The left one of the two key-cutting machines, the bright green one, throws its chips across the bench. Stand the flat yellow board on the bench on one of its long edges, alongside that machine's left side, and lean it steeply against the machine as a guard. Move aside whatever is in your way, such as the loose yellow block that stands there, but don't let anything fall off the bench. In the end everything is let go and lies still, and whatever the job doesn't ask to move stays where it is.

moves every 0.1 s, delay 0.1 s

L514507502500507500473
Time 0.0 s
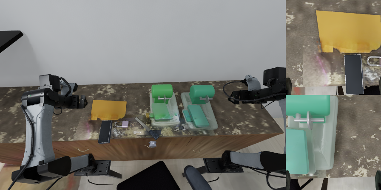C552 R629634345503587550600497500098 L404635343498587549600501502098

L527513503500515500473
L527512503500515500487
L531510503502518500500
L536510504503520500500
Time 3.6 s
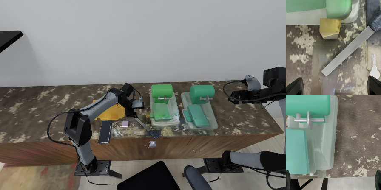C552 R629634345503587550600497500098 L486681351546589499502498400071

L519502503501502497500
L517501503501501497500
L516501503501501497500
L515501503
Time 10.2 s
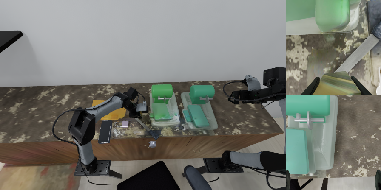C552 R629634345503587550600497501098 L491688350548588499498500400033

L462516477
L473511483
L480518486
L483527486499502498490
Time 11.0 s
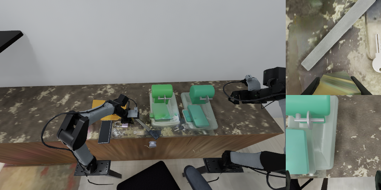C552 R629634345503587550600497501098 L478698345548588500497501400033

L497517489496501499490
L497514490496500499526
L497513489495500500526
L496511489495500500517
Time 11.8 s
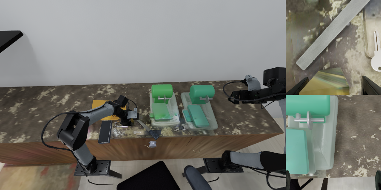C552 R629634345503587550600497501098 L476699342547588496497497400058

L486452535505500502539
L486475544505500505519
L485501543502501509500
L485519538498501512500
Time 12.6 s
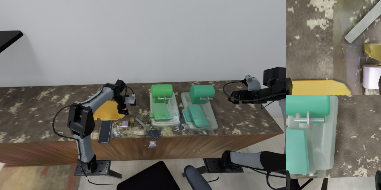C552 R629634345503587550600497501098 L468688366534594500499500400097

L491520518498500508500
L492517516498499507500
L492518517498499507500
L492518513498499506500
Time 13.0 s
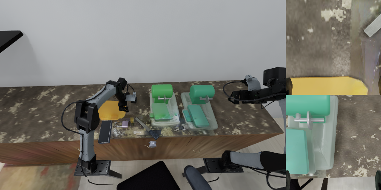C552 R629634345503587550600497501098 L467691373528596501499501400097

L493517511498499506500
L493516508498500505500
L494515507497500504500
L494515506497499504500
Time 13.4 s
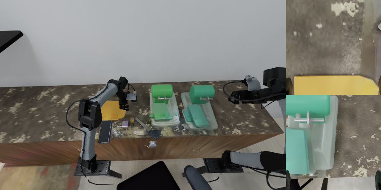C552 R629634345503587550600497501098 L466693377524597502500502400097

L494515507497499504500
L494515506497499504500
L494514503497499503500
L494513500497499503500
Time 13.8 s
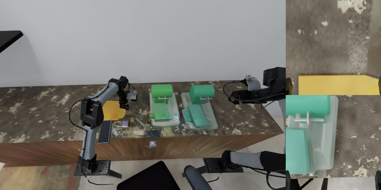C552 R629634345503587550600497501098 L466694380522597502500502400097

L495512499497500502500
L496512498497500502500
L496512498497500502500
L496512498497500502500
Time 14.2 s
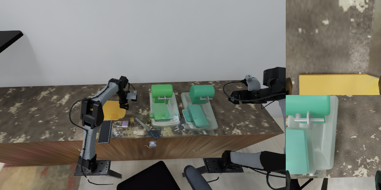C552 R629634345503587550600497501098 L466695380522598502500502400097

L496510498497500502500
L497507498
L499503500
hold
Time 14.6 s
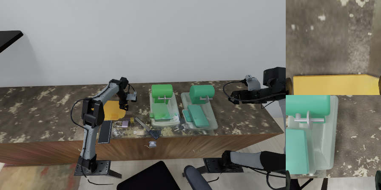C552 R629634345503587550600497501098 L465698379520598499500499400097

hold
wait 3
L500510501
L499520502
L498530501499500499500
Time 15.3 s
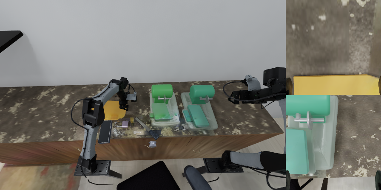C552 R629634345503587550600497501098 L465698380520598500500500400097

L496537497
L496534493496500500500
L497527492497500500500
L498519492
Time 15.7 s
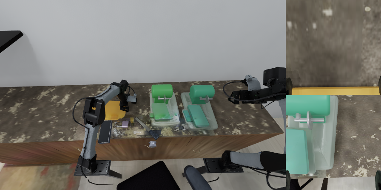C552 R629634345503587550600497501098 L464707382520598501500501400097

L498516493
L495514493
L492513494
L487511494
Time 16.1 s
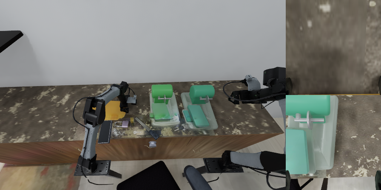C552 R629634345503587550600497501098 L463710382520598501500501400097

L483509494
L471509496
L460509498
L453509499498500503500
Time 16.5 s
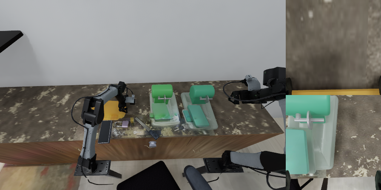C552 R629634345503587550600497501098 L460710382525597500500500400097

L450509499498500504500
L451509500498500505500
L453509501498499505500
L456509506499496505500
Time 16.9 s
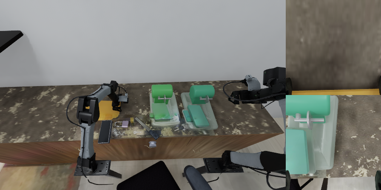C552 R629634345503587550600497501098 L447710385525597501503500400097

L458509511499492504500
L460509515498489503500
L461509516498488503500
L461509515498486503500
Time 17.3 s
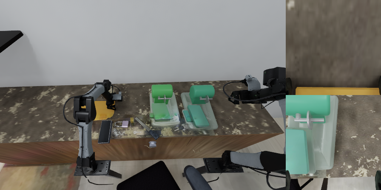C552 R629634345503587550600497501098 L434710390524597503512500401097

L460509513498485503500
L460509512498485503500
L459509511498484502500
L458509509498484502500
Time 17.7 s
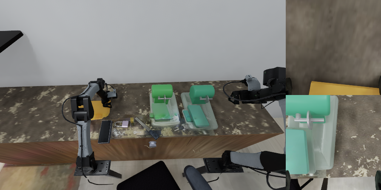C552 R629634345503587550600497501098 L421710396523597507527500404097

L458509508497484502500
L458509506497484502500
L458509506498484502500
L458509503497484502500
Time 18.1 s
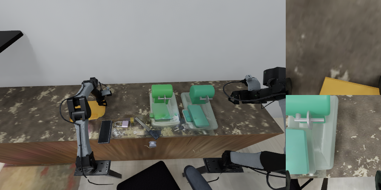C552 R629634345503587550600497501098 L410710399522597510540500409097

L458509501497483502500
L471509500497488502500
L473509498497489502500
L475509498497490502500
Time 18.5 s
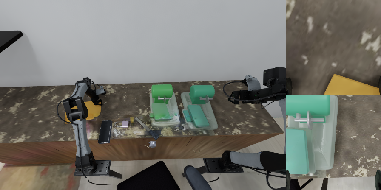C552 R629634345503587550600497501098 L398710401520597512553500415097

L474509497497490501500
L479509496497491501500
L482509496497492502500
L485509496497493501500
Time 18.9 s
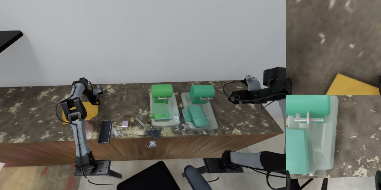C552 R629634345503587550600497501098 L392710401519597514559500420097

L485509496497494501500
L485509496498494501500
L485509495498494501500
L486509495497494501500
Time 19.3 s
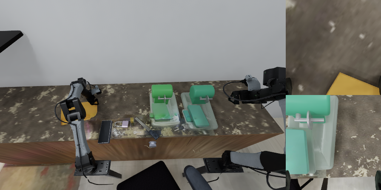C552 R629634345503587550600497501098 L388710401518597514563500422097

L487509495497494501500
L488508496497495501500
L491509496497496501500
L493508496498497501500
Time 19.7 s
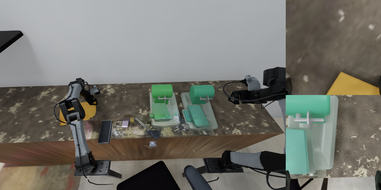C552 R629634345503587550600497501098 L386710401517597515565500424097

L495508496498497501500
L496509495497497501500
L496509495497497501500
L496509495497497501500
L496508496498497500500
L497508495498498500500
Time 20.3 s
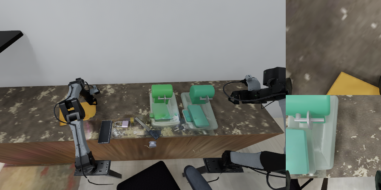C552 R629634345503587550600497501098 L385710401517597515566500425097

L498508495
L498508495
L498508495497499501500
L493508481497499501500
L489508468496500502500
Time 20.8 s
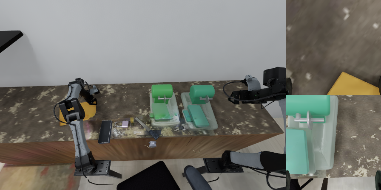C552 R629634345503587550600497501098 L385710401518597516567500426097

L485509455495501502500
L483508450494503504500
L484508449494504504500
L485508449494505504500
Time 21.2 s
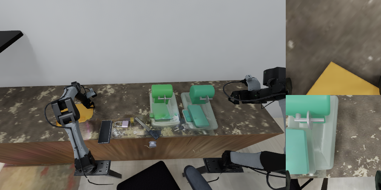C552 R629634345503587550600497501098 L381710390517597517570500428097

L485508449494506504500
L485507449494507504500
L485507449494507505500
L486507450494507505500
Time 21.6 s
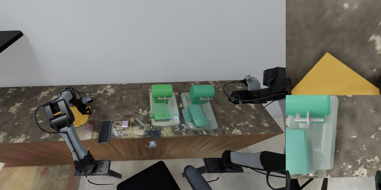C552 R629634345503587550600497501098 L376710377516598515569500427097

L486507449494508504500
L486506450494509504500
L500500500500500500500
L500500500500500500500
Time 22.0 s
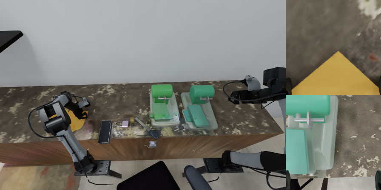C552 R629634345503587550600497501098 L372710367514598513568500426097

L501499510
L504500507
L504500507
L502501498502502498500
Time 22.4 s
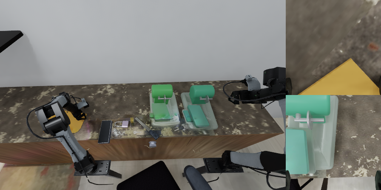C552 R629634345503587550600497501098 L371710366513598512569500428097

L501503489502503497500
L501503482503505496500
L500503474502506496500
L499503469501508498500
L499503469500508499500
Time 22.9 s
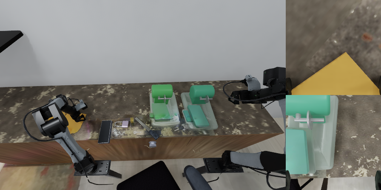C552 R629634345503587550600497501098 L370710363518597517569500428097

L499503468499509500500
L499503468499509500500
L499503467499509501500
L498503467498508501500
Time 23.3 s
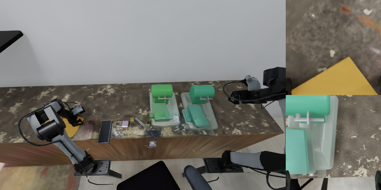C552 R629634345503587550600497501098 L368710354520596518566500425097

L498503467498508501500
L498503467498509502500
L498503466498509502500
L497503467498509502500
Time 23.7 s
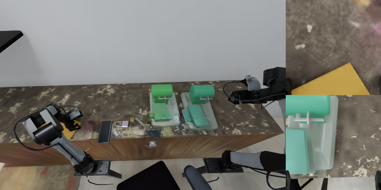C552 R629634345503587550600497501098 L367710345521596517563500423097

L497503467498509502500
L497503467498510502500
L499503475498509503500
L501502483498508503500
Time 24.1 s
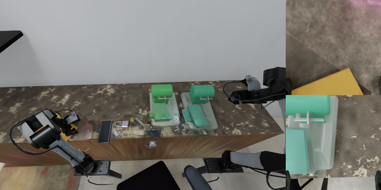C552 R629634345503587550600497501098 L365710338522596517561500421097

L503492492497507502500
L503481495497505502500
L501465500498497502500
L498450507501489504500
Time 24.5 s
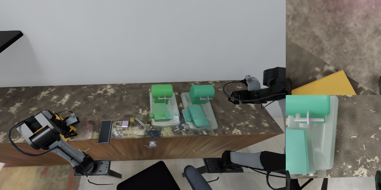C552 R629634345503587550600497501098 L366709334524596511559495419097

L495437513505482506500
L494430515507478506500
L497447513506483505500
L498466512506490503500
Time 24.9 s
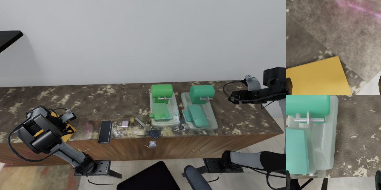C552 R629634345503587550600497501098 L365695334519597513571495430097

L501481509505496502500
L502484508504499501500
L502484508505500502500
L502484508505501502500
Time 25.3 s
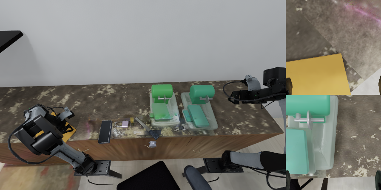C552 R629634345503587550600497501098 L364693334518597514576496435097

L502485508505501502500
L502488507504501501500
L503493505503501500500
L503498502
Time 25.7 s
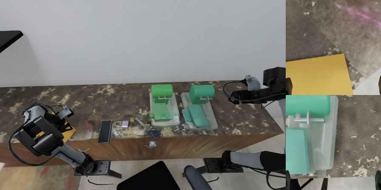C552 R629634345503587550600497501098 L364689336515597517576500435097

L502500501
hold
hold
hold
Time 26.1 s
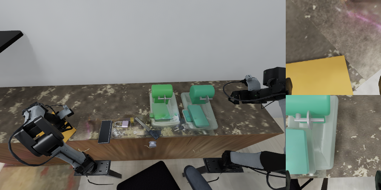C552 R629634345503587550600497501098 L364689336516597519576500435097

L500500499501493497500
L500500499502486493500
L500501499503480490500
L500502498503476488500
L501503496503475487500
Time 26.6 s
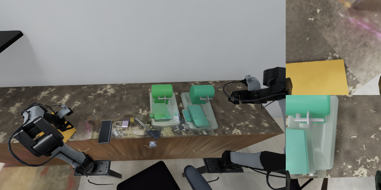C552 R629634345503587550600497501098 L365688337519595523583497444097

L501504496503474487500
L501505495504474486500
L501505495504474486500
L501506494503474485500
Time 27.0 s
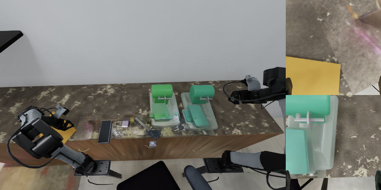C552 R629634345503587550600497501098 L364687337523591534594488468097

L501505494503474485500
L500505493503474485500
L499505492504474485500
L499505492504474485500
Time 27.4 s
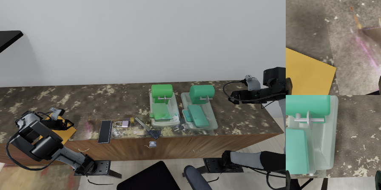C552 R629634345503587550600497501098 L363688336524587542597479488097

L499506491504474484500
L499506490504474484500
L498506489504474484500
L498505489504475484500
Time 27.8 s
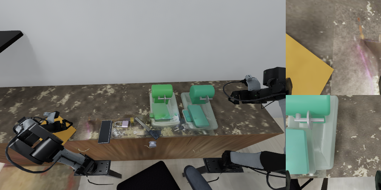C552 R629634345503587550600497501098 L361688333522582553594467511097

L497505488504475484500
L497506487504475484500
L497506486504475484500
L497507486504475483500
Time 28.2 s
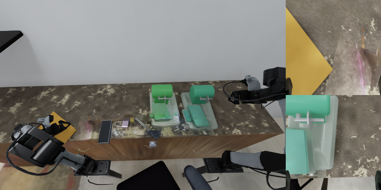C552 R629634345503587550600497501098 L359688329517576563582454534097

L496507485504475483500
L495507484504475483500
L495507483504475483500
L494507482505476484500
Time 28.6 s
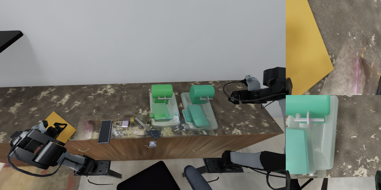C552 R629634345503587550600497501098 L356689326511571569567443548097

L494508482505476484500
L494508481505476483500
L495508481505476483500
L494508480505476483500
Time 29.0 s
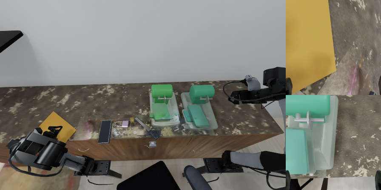C552 R629634345503587550600497501098 L352689319501566575543432559097

L494508479505476483500
L493509478505476484500
L493509477506476484500
L494509478506477484500
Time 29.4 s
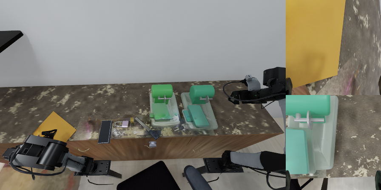C552 R629634345503587550600497501098 L349690314491563577521425563097

L496509481505479485500
L497508484504483487500
L500508489503488490500
L500508490502490492500
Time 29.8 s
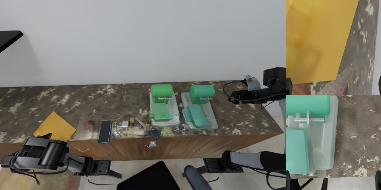C552 R629634345503587550600497501098 L346691308483561578501421561097

L501508490502491492500
L500508489502491492500
L499509489502490493500
L499509489502490493500
